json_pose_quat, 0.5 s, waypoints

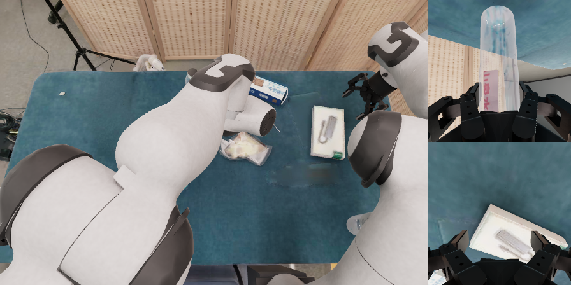R 593 -524 82, -11 32 -94, -95 -31 0, 85. L 635 15 153, 65 59 -48, -66 75 3, 49. Camera 151 -47 873, 37 0 -93, -1 -100 0
{"right": {"position": [0.593, -0.524, 0.082], "rotation": [0.099, -0.796, 0.581, 0.140], "gripper": 0.085}, "left": {"position": [0.635, 0.015, 0.153], "rotation": [0.471, -0.295, 0.809, 0.193], "gripper": 0.049}}

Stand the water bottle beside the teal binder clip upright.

{"right": {"position": [0.594, -0.524, 0.082], "rotation": [0.099, -0.797, 0.579, 0.142]}, "left": {"position": [0.653, 0.002, 0.133], "rotation": [0.497, -0.291, 0.798, 0.181], "gripper": 0.010}}
